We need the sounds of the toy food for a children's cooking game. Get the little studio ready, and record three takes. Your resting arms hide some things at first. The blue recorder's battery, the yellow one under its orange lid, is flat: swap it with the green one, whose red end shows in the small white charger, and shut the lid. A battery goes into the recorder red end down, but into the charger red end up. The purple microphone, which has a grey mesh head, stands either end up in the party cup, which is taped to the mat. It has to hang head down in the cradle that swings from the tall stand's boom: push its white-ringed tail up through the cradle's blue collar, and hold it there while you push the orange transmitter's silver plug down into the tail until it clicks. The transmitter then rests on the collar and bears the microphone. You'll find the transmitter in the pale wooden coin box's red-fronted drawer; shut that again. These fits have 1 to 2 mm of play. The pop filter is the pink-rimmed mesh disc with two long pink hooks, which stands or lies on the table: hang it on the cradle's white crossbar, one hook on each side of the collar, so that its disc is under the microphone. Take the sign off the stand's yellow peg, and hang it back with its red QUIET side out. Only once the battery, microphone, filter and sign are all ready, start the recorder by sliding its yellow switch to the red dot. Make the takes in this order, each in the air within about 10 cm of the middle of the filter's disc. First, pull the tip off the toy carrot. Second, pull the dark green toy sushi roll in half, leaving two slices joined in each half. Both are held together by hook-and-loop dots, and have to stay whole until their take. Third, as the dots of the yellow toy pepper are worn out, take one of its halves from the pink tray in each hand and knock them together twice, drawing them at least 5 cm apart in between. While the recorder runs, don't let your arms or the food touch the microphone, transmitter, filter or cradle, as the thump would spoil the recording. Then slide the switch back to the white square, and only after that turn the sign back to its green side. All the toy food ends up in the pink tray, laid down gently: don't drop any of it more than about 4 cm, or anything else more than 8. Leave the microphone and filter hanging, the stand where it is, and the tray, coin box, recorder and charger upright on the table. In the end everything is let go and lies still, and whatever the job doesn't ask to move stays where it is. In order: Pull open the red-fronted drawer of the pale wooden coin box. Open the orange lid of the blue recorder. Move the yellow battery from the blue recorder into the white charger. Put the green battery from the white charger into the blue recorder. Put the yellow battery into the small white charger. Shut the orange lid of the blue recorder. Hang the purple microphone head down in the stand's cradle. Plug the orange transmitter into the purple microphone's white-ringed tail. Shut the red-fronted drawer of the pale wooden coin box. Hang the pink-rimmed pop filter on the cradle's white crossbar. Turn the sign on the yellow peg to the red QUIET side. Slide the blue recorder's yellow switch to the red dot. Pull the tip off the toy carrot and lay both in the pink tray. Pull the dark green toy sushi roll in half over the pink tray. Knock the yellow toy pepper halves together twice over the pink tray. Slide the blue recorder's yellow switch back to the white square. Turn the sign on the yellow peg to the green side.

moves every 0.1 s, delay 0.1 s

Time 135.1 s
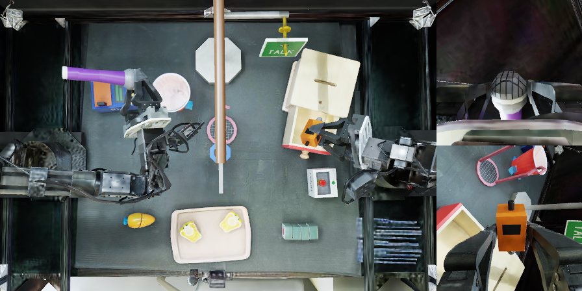C587 R550665263419554523464423553031 L458649295485509598564425517036

R482494501492506516490 L500502500491506560490
R483494501491505515490 L504509488496505539490
R483494500491503514490 L508516475500505519490
R488496499494501510490 L509515476502505508490
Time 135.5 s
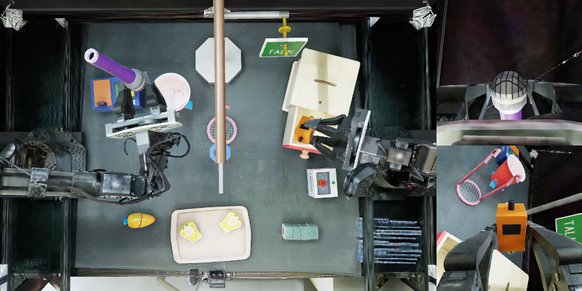C587 R544661264411539526486425564031 L458651293486508599596478516036

R488497501492502510490 L512514473502505506490
R487496502490503511490 L514514470502505504490
R489497502492502509490 L512511475501504502490
R487492502490501510490 L514512472501505502490
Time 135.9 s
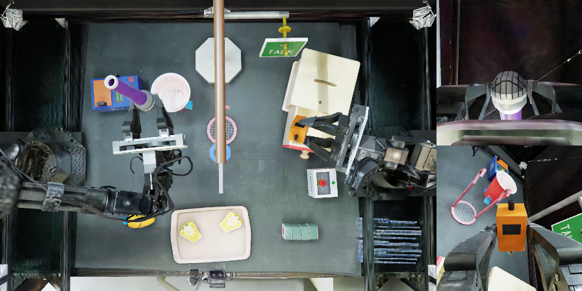C587 R540656265407528525498430572031 L462656283492505600599485509036

R484486502487501513490 L514515470502505503490
R487489502490501510490 L511512476501504503490
R486487502489499511490 L514514475501505503490
R484486502486498512490 L517517474502505503490
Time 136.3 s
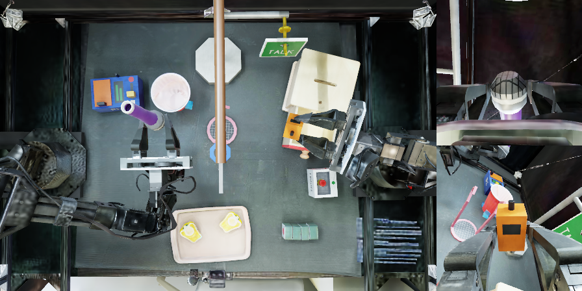C587 R537653266405519524508441580031 L466660275498503600599490502036

R487490502491498508490 L513514479501504503490
R487490501491497508490 L515515479501504503490
R485488500486495510490 L519518478502505503490
R483486502483494511490 L525522475502506504490
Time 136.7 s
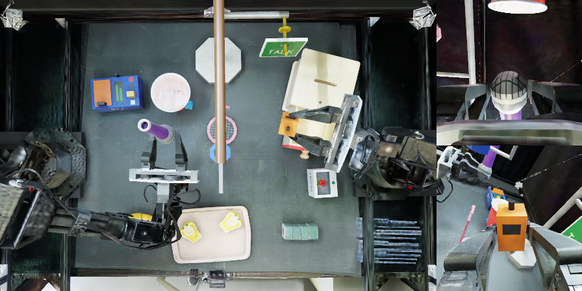C587 R533648266403511520513455588031 L471666268503500600600495497036

R483486503483493510490 L526522475502506505490
R487491500489494506490 L519514484501504503490
R489492499490494504490 L517513487501504502490
R489492499490494504490 L517512487501504502490
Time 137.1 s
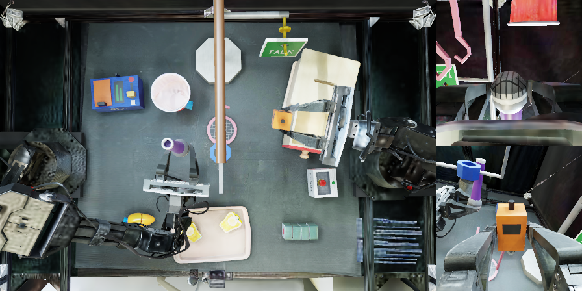C587 R528644268401504514513474596031 L478672261510498600600500490036

R489493500490494504490 L517513486501504503490
R492495500493496503490 L512508489501503501490
R493499499493496502490 L510507490500503501490
R494499499492496502490 L510506491500502501490
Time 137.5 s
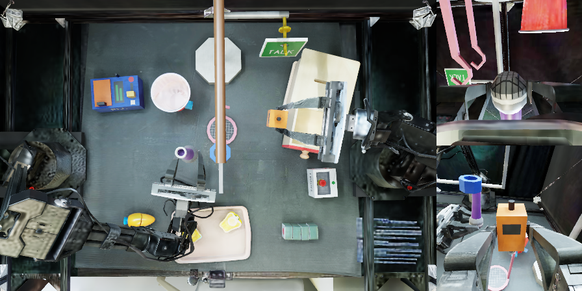C587 R526641268400501509509484598031 L482677257514497599599504487036

R494500499492496501490 L510506492500502501490
R495500499494496501490 L508505493500502501490
R496500499496496501490 L506504494
R496501499496497501490 L506503494500502500490
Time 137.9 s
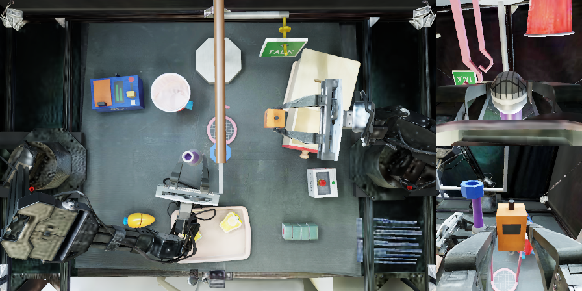C587 R525641268400500506506492600031 L484679255516497599599506485036

R496500499496497500490 L506503494
R496500499495497500490 L506503494500502500490
R496501499495497501490 L506503494
R497501499497498501490 L505501495
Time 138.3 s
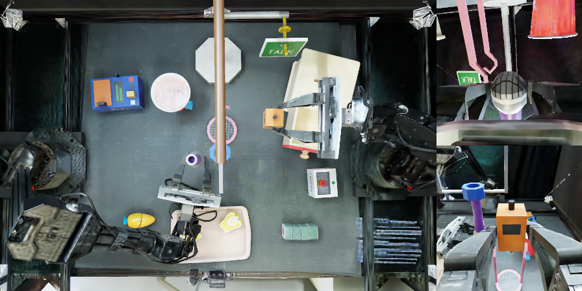C587 R524640268400499503503496600031 L486680254517496598598507483036

R498501499 L504500497
L502499498
L502499498
R498501500 L502499498
